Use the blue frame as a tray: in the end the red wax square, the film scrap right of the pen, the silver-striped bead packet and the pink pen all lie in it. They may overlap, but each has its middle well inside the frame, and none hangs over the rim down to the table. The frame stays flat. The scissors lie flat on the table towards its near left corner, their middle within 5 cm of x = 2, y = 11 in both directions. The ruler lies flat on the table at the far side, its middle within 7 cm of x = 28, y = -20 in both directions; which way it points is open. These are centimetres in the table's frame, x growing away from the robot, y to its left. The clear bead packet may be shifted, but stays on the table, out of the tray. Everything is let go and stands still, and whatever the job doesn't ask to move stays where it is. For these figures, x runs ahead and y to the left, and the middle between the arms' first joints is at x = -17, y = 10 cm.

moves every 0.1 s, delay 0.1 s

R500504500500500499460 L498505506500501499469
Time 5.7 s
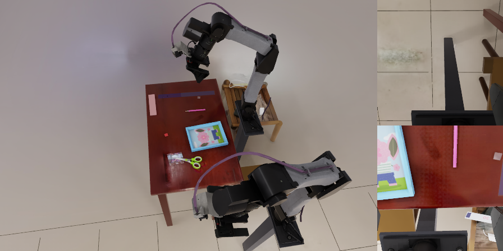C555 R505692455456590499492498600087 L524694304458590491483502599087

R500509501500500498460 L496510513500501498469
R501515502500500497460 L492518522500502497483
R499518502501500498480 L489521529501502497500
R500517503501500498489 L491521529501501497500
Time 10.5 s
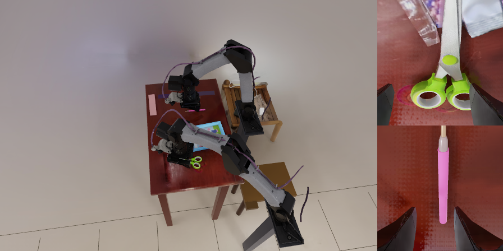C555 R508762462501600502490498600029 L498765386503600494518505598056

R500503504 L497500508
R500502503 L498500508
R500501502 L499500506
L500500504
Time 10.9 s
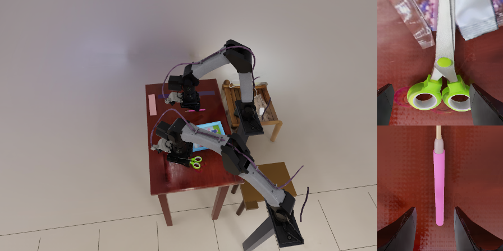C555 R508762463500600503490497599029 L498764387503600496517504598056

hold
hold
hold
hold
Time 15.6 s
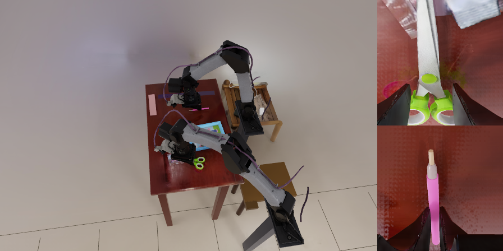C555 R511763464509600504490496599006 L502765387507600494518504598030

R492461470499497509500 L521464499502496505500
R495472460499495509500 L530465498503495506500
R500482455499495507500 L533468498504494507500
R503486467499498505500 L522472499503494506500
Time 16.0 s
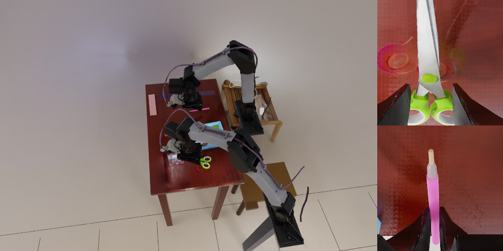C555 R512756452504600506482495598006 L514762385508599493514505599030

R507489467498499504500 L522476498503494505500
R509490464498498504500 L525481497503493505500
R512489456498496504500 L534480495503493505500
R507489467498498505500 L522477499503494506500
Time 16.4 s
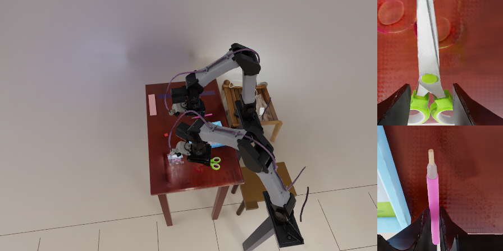C555 R516757443505600506477495597006 L524762383508599493509506599030

R506492467498499505500 L520481500504494506500
R507495464498499505500 L521488499504493506500
R509497460498497505500 L527492496503493504500
R506507469498499504500 L518498500503494504500
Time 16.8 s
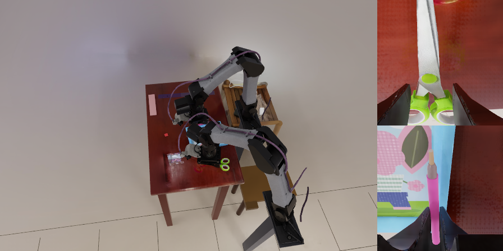C555 R519759431503600507471494596006 L534764381507600493504506600030

R502516480498501504500 L507505503503496505500
R501517490498502502500 L500506503503497504500
R503515494 L498503502502498503500
R502506495 L495497503502499503500
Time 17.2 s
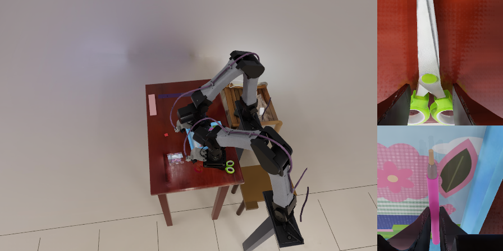C555 R520765429501600506473494596006 L536768381506600494502505600030

R500500494 L495494503502499503500
R500497495499500501514 L495494503502499503540
R500497494498500501512 L495493503502499503540
R500500500500500500508 L500500500500500500540
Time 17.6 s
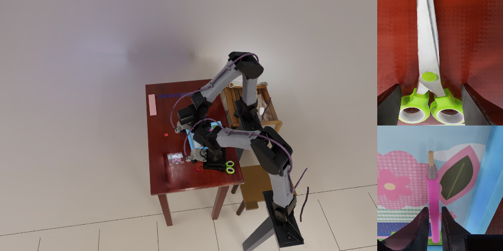C555 R520766429501600506473494596018 L536768381506600494502506600072

L500500500500500500518
L500505500500500500511
L500510500
L500510500
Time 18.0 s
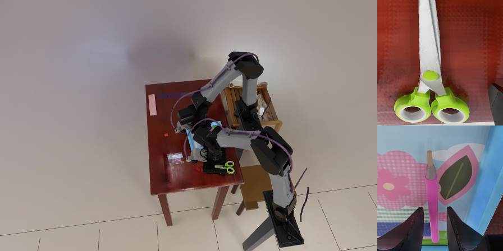C555 R520766429501600506473494596018 L536768381506600495502505600085

L500509499
L501509497
L501509497
L501509497
L501509497
L501509497
L501509497
R500491500 L501500497
R500482500 L501492496
R497469506500496501515 L500476495
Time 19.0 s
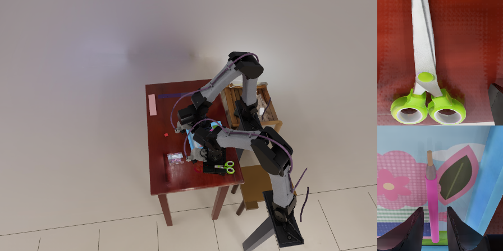C555 R523765430505600508472494596021 L537768381508600495502505600086

R490457510498492504515 L498460494
R481462513496486508509 L489449493502499506500
R479474518496483509500 L480443492505499512500
R485485522498481506500 L479440487506499514500
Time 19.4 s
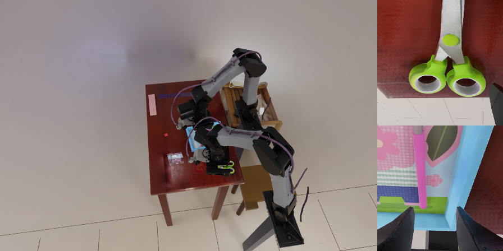C555 R521758434503600507463495593032 L540759376511599491501509600086

R489488518499484504500 L479452488505499512500
R490488519499483504500 L480458482504499512500
R491489522499482504500 L482460474503499512500
R492490526499481504500 L482456466502499513500
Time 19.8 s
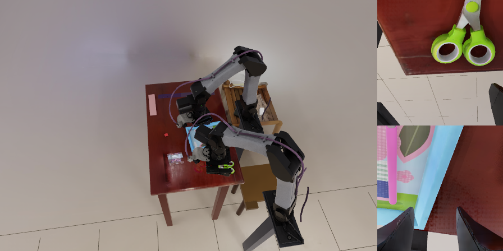C555 R519757440502600506451496587032 L536749371504600494497506600086

R494491521499484504500 L486462471502500512500
R495491521499483503500 L489466469501501511500
R495492523499482503500 L491467465500500510500
R494492526499480503500 L491464459500500510500
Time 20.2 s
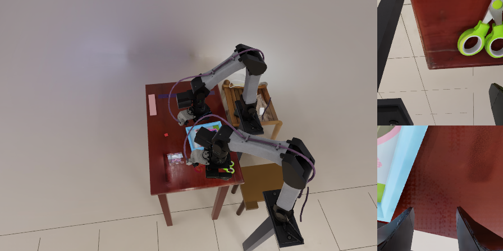C555 R518757446502600505441497580032 L534742363497600495495505600086

R495492520499483503500 L492468467500500510500
R494492519499482504500 L493468467499501510500
R494492521499482504500 L493467464499501509500
R493492525499481504500 L492463459499500511500
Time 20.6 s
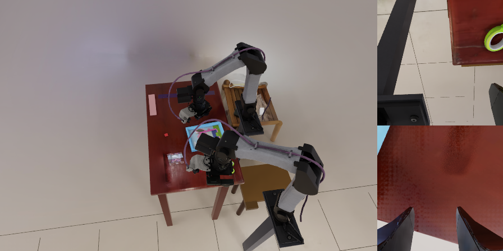C555 R518757453502600504430499571032 L533735353493600494493505600086

R493492520499483504500 L491466468500501511500
R493493519499482504500 L491464469500501512500
R492493521499481504500 L490461466500501512500
R492493524499481504500 L488456461500500514500
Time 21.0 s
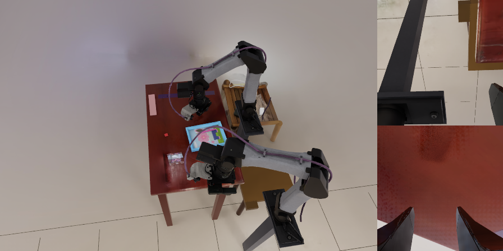C555 R517758459502600503420500560032 L532730343489599494490505599086

R493493519500484504500 L489460469500501513500
R493493519500483504500 L491461469499502513500
R493493521500481504500 L493460467499502512500
R493493525500480504500 L492457462499501513500
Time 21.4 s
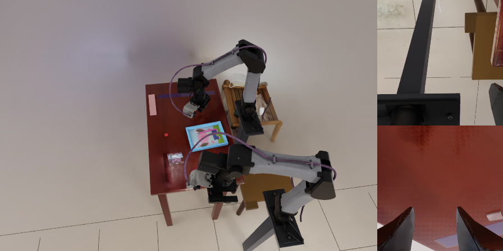C555 R516758466501600502413500548032 L529723333483598493487505599086

R493492520500483504500 L493461471499501513500
R493492520500483503500 L495461471499502513500
R492492521500482503500 L496459468499502512500
R492493525500480503500 L495455463499501514500
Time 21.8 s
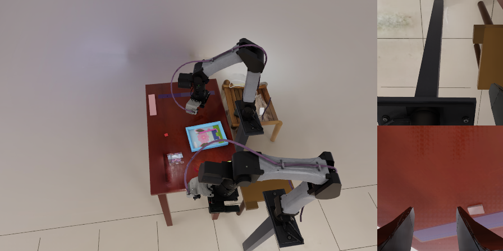C555 R515758472501600501407500536032 L527715322477597491484505599086

R491493520500483503500 L496461472499502512500
R491497518500483503500 L498464475499503511500
R490500517500485503500 L498466477499503510500
R491502517500486503500 L497467477499502510500
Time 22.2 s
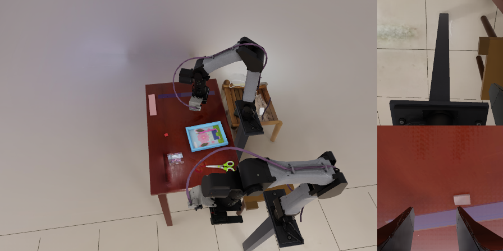C555 R514759479499600501402499521032 L525707312469594490481504598086

R493503514500487502500 L497471481499503509500
R495502511499489501500 L498476484499503508500
R498502507499491500500 L499479488499503507500
R498504505499494501500 L500479490499502506500
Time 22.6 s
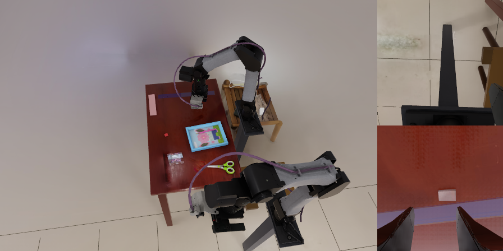C555 R513760482499600500401499513032 L524703308465593490481504598086

R497505503500495501500 L499480491499502506500
R499506502500497500500 L499480490499501506500
R500507502 L500480490499501506500
R500506502 L500480491499501506500
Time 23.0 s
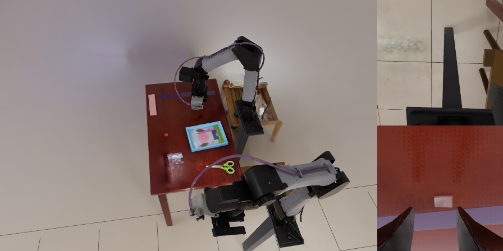C555 R512763482498600500401498511032 L524702305464593490481503598086

R500506502500498501500 L500480492499501506500
R500503502 L501482494499502506500
R501500502 L501484496499502506500
R500498503 L501485497499502505500
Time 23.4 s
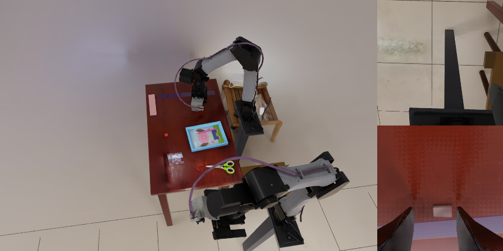C555 R512765482498600500401498510032 L524700304463593490481503598086

R499498503 L501485498499501505500
R499498502 L501485498499501505500
R499498502 L501485498499501505500
R499498502 L502487498499501504500
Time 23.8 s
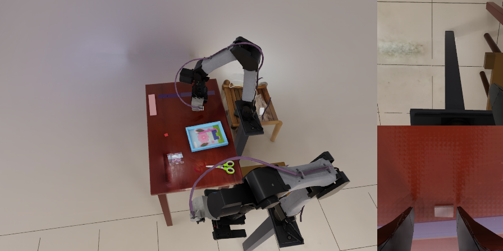C555 R512765482498600500400498510032 L523699303462592490482503598086

R499498501 L502492499499501503500
R499498500 L502494500
R499498500 L502496501
R499498500 L502496501
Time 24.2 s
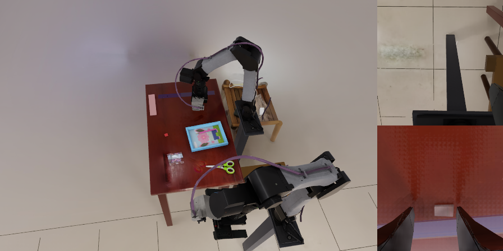C555 R512765483498600500400498509032 L523698303460591490483503598086

R499498500 L501497500
R499498500
R499498501
R499498500
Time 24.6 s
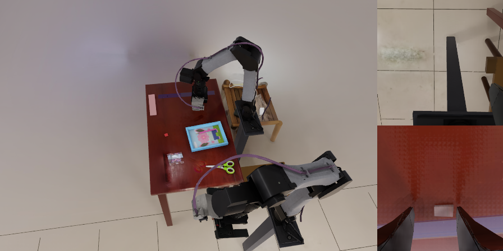C555 R512765483498600500400498509032 L524697303459591490483503598086

R499498500
R498498501
R497499502500502500500
R496501502
R496504502
R496506502
R497508502
R500508501
R501508500
R502507500
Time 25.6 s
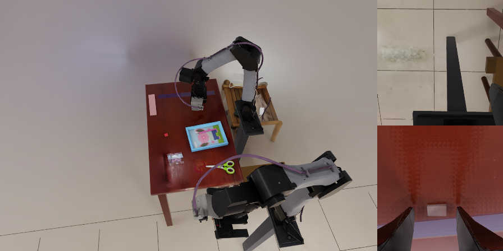C555 R511765483496600500400496509032 L524697303459591490483503598086

R502507500
R502507500499501498495
R502507500499501498495
R502505500499501498495
R501503500500501499495
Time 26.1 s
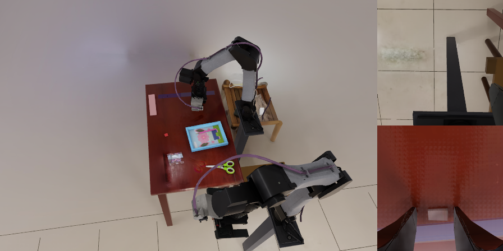C555 R511766483497600500400497509027 L524697303459591490483503598086

R501502500500501499495
R502502499500501499495
R502502499500501499495
R502502499500501499495
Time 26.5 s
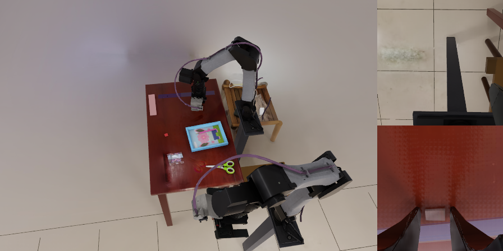C555 R511766483496600500401496510021 L524697303459591490483503598086

R503502499500500499495
R503502499500500499495
R503502499500500498495
R503502499500500498495
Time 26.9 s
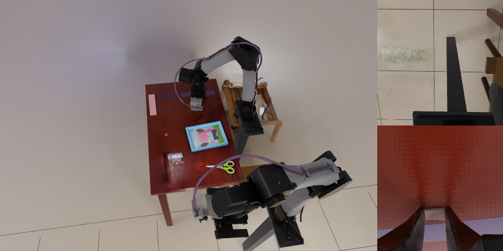C555 R510766483495600500401495510015 L524697303459591490483503598086

R503502499500500498495
R504502499500500498495
R504502499500500498495
R504497499500500498509
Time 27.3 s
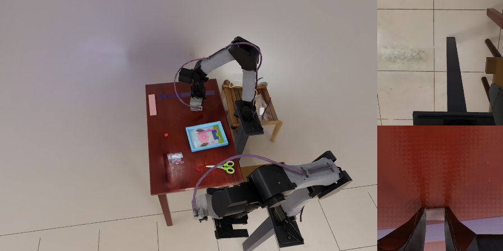C555 R510766483495600500401495510014 L524697303459591490483503598086

R504493499
R503485499
R499478501
R492474503501499504500
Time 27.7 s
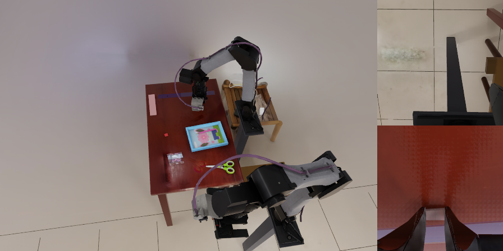C555 R515765482504600497401504511014 L524697303459591490483503598086

R485471505502499507500
R484474505503499508500
R485478505503499509500
R486480505503499508500
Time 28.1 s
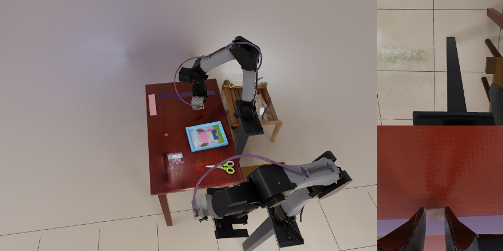C555 R514763482504600497401504511014 L524697303459591490483503598086

R487481505503499508500
R487482505503499508500
R487482505503499508500
R488485504502499507500
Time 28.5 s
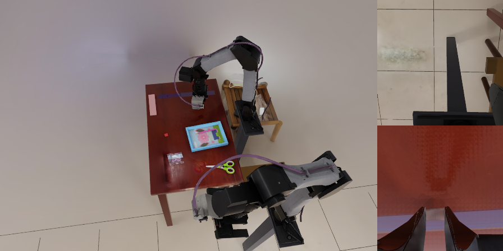C555 R512760483499600499401499511014 L524697303459591490483503598086

R493491502501499504500
R497497501
hold
hold
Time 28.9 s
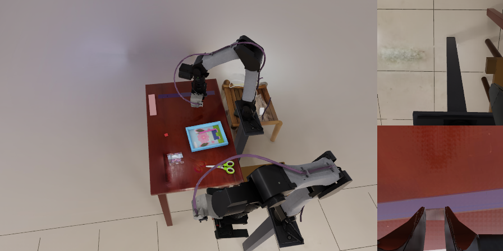C555 R511759483497600500401497511014 L524697303459591490483503598086

R501496493
R504493486500498500500
R508490474500498500500
R511491463500497500500
R516495463
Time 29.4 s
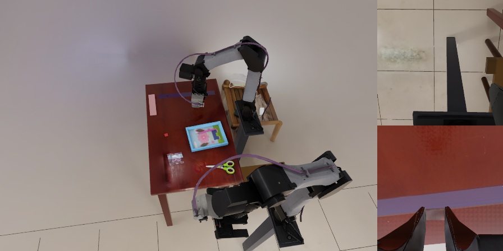C555 R511754477494600501400494506014 L524697303459591490483503598086

R521502461499500496500
R523506460499501496500
R524508456499501495500
R521508470499503496500
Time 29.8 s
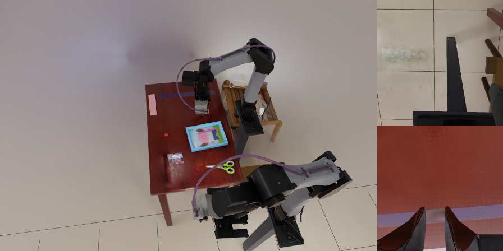C555 R514752464493600500400493501014 L524697303459591490483503598086

R521508471500504496500
R523509467500503496500
R524508459500501496500
R521508473500503496500
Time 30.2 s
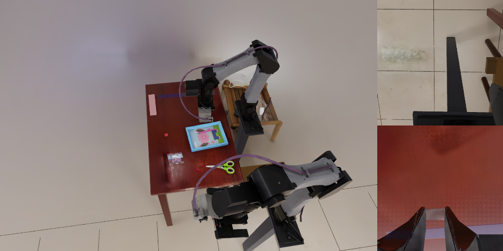C555 R517752451493600499400493497014 L524697303459591490483503598086

R521508474501504496500
R523509470501503495500
R525509462501502495500
R522509476501504496500
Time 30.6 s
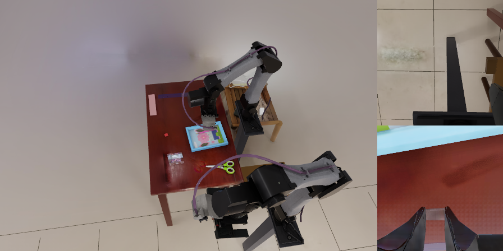C555 R520752440493600498400493495014 L524697303459591490483503598086

R521509476502504496500
R522509472502503496500
R523509464502502496500
R517508477502503496500
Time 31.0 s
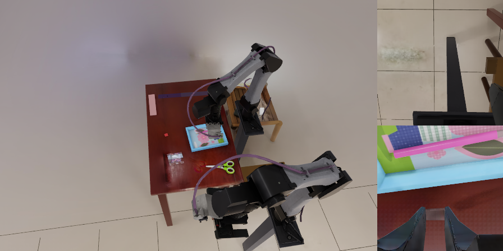C555 R525752430494600498401494492014 L524697303459591490483503598086

R514510475502504497500
R512510468501503498500
R513512464502502498500
R509521474501503499500
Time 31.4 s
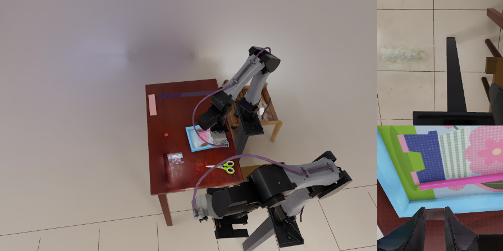C555 R530754420496600500401496490014 L524697303459591490483503598086

R506530484501504499500
R506531496502504498500
R511531505504503496500
R512523508504502496500
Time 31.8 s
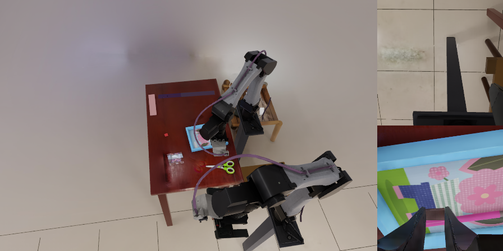C555 R529760415494600497400493493014 L524697303459591490483503598086

R511516507504501496500
R510512506504501496514
R510511506504501496512
R510511506504501497506
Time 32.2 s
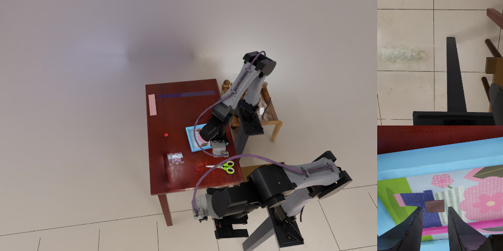C555 R529762415494600498400494493026 L524697303459591490483503598086

R509511506503501497500
R508502506503501497500
R504491503
R494477496500500500540
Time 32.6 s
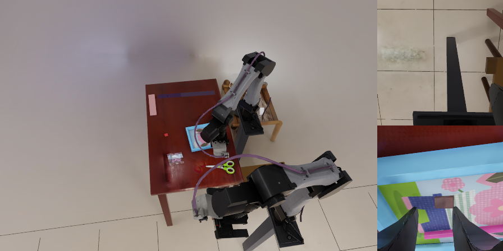C555 R532763417498600501400498493026 L524697303459591490483503598086

R483465489499499501540
R466470478496498504540
R458484475496496504522
R458496480499495501513
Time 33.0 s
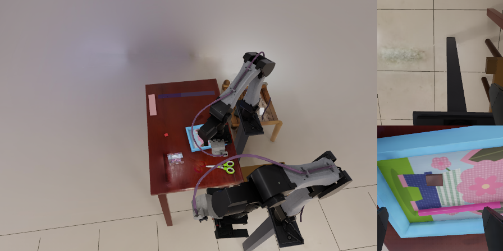C555 R523755411497600500400497493085 L524697303459591490483503598086

R458498482500495500500
R457497481499494501500
R457496480499494501500
R457497481499494501500
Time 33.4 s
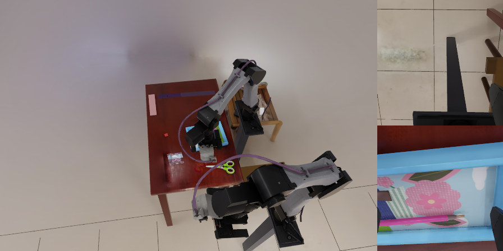C555 R513756406498600501401498490086 L524697303459591490483503598086

R456498481499494501500
R457498482499494501500
R457498482499494501500
R456498481499494501500
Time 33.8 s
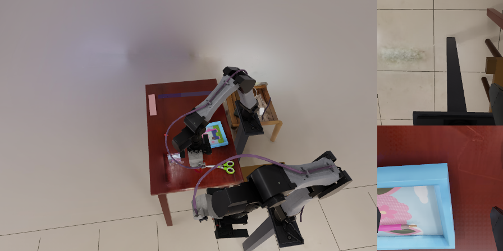C555 R498757398498600501401498486086 L524697303459591490483503598086

R457498482499494501500
R469498488499495501500
R475502491499496501500
R478505493499496501500
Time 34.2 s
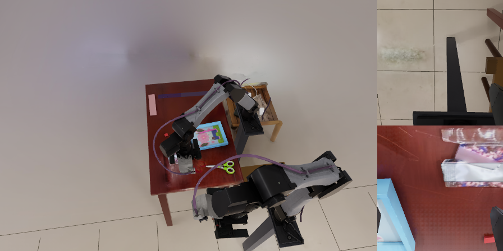C555 R490758394498600500401498483086 L524697303459591490483503598086

R477507493499496501500
R480507495500497500500
R482505496
R486502497
